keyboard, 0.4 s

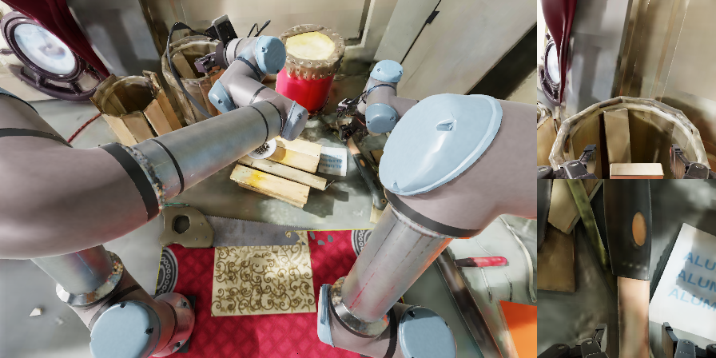R 319 723 534, 0 100 0, -98 0 -20, 58. L -191 453 662, -64 44 64, 70 -2 71, 76. Camera 764, -1 89 45, 100 1 0

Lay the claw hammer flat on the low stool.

R> f1 w1 x40 L> a51 r1 s5 k1 q18 l14 z12
